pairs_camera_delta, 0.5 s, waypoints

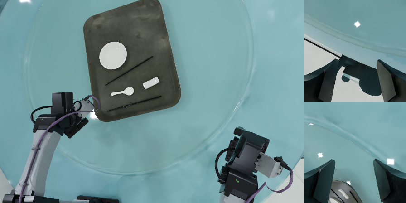R 304 130 734, 55 -23 80, -15 92 36, 69. L -376 95 895, -27 2 96, 65 74 16, 69. Camera 909, -21 -18 -96

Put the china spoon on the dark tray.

R: position x=+0 y=+0 z=+0 grip=-1 | L: position x=-9 y=-5 z=-2 rotation rx=+2.6 ry=-2.7 rz=-1.2 grip=+1
